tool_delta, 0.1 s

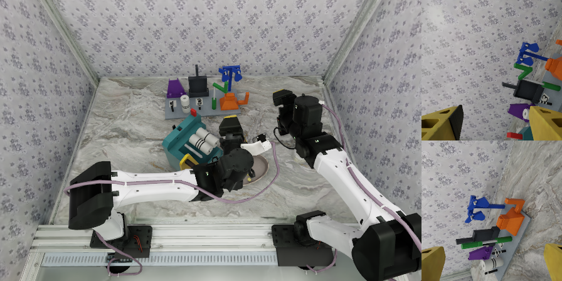R 225 611 484, -13 44 89, 30 87 -39, 80. L 67 556 378, 11 5 99, 32 94 -9, 53. Camera 855, -1 86 50, 100 1 0

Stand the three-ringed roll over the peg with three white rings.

R500500500500500500501 L485521476509492501501
